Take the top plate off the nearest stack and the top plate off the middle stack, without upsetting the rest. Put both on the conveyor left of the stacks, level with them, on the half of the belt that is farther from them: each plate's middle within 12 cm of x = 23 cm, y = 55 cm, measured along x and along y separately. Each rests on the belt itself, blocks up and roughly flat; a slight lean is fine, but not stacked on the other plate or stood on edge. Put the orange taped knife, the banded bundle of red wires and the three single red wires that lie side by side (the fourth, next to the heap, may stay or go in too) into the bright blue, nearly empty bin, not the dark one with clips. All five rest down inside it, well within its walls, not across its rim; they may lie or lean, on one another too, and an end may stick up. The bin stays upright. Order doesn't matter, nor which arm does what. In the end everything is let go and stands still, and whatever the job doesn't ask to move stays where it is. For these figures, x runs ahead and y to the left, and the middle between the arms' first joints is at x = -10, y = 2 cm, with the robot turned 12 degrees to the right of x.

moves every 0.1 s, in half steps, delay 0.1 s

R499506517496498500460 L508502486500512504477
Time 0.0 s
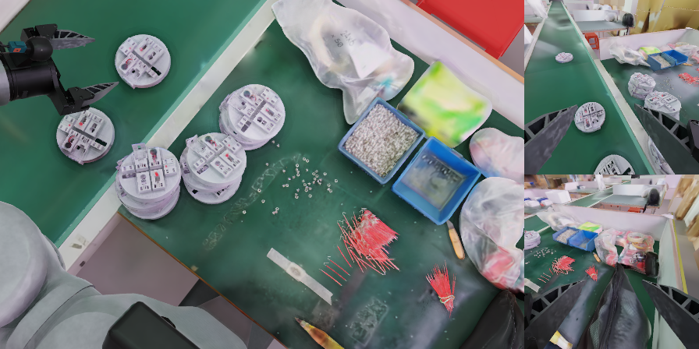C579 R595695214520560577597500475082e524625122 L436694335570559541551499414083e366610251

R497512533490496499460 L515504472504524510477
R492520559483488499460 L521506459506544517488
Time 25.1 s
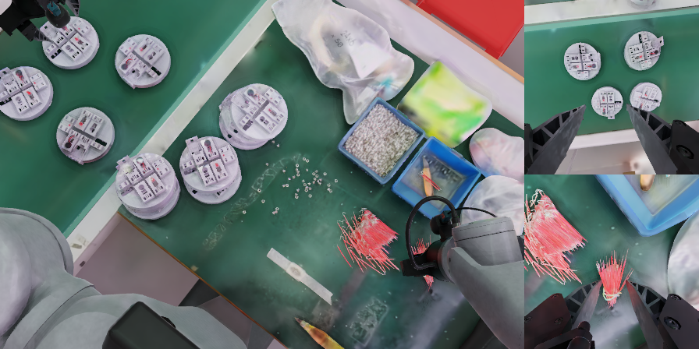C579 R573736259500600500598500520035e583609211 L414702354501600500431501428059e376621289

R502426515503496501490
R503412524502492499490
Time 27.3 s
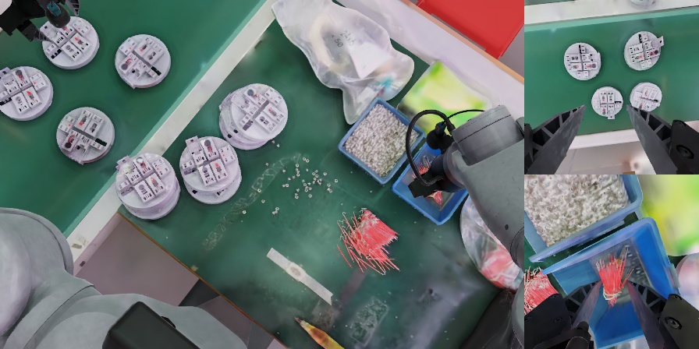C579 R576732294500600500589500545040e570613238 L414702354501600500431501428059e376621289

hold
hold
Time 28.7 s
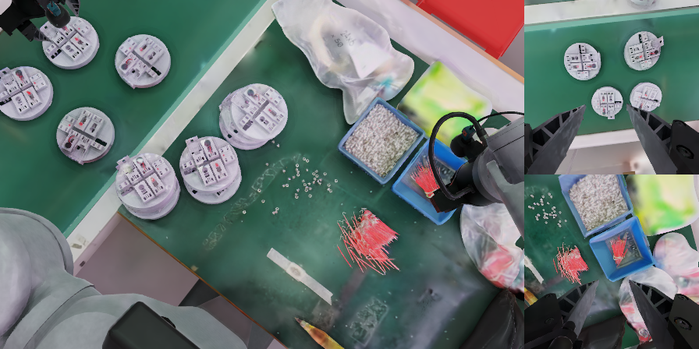C579 R576706284500600500589500545044e573592224 L414702354501600500431501428059e376621289

R502492492e495486496
R503496501
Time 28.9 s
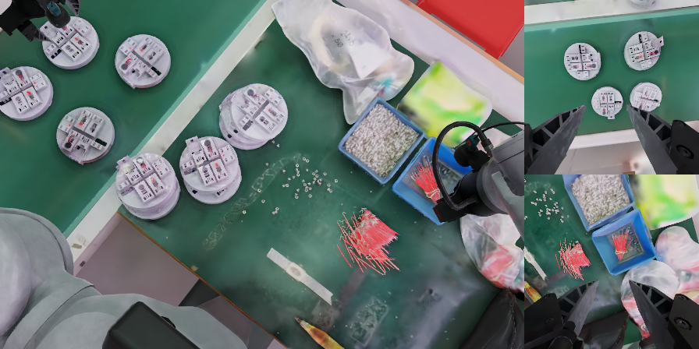C579 R577705281500600500589500545044e573590222 L414702354501600500431501428059e376621289

hold
hold
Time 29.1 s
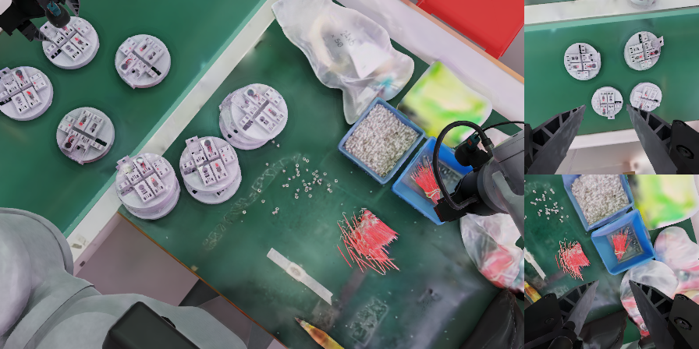C579 R577705281500600500589500545044e573589222 L414702354501600500431501428059e376621289

hold
hold
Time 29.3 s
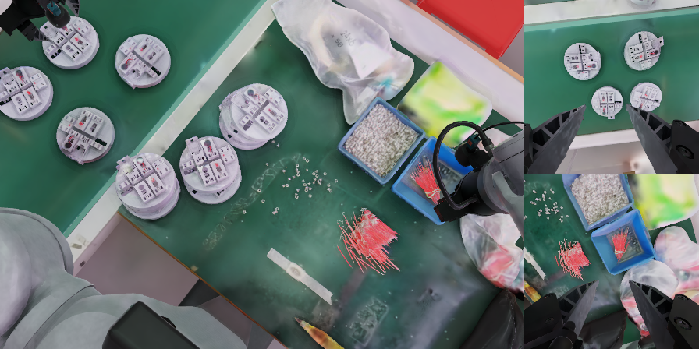C579 R577705281500600500589500545044e573589222 L414702354501600500431501428059e376621289

hold
hold
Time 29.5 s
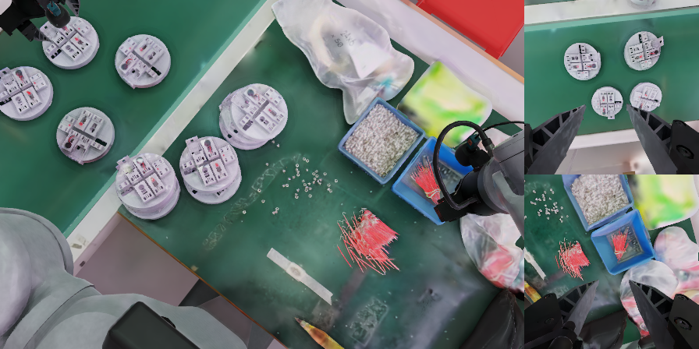C579 R577705281500600500589500545044e573589222 L414702354501600500431501428059e376621289

hold
hold
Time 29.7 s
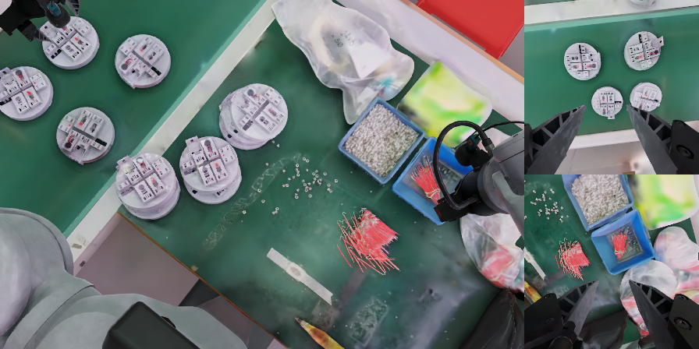C579 R577705281500600500589500545044e573589222 L414702354501600500431501428059e376621289

hold
hold
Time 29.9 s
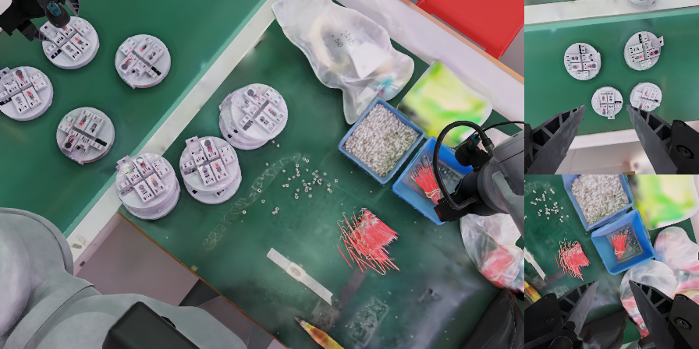C579 R577705281500600500589500545044e573589222 L414702354501600500431501428059e376621289

hold
hold
